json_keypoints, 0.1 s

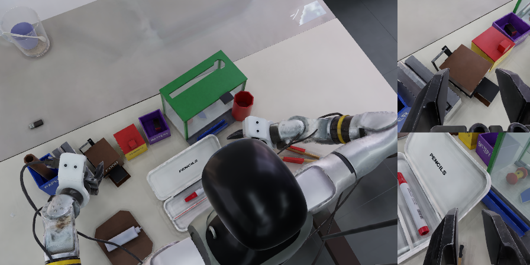R 206 -113 80, 43 73 -53, 88 -47 6, 21. L 300 203 142, 66 -50 -57, -61 -79 0, 43. Camera -51 124 968, 34 -19 -92, -49 -87 0
{"right": {"points": [154.5, -200.8, 143.4, 187.8, -103.6, 78.2, 223.9, -122.8, 80.8]}, "left": {"points": [221.8, 263.4, 210.3, 281.2, 178.2, 142.3, 319.8, 228.5, 142.5]}}

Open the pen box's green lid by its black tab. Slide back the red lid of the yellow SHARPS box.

{"right": {"points": [154.8, -196.6, 152.4, 199.5, -97.0, 98.5, 233.5, -119.3, 100.9]}, "left": {"points": [238.1, 232.8, 206.6, 283.6, 144.8, 131.8, 326.8, 191.4, 130.2]}}
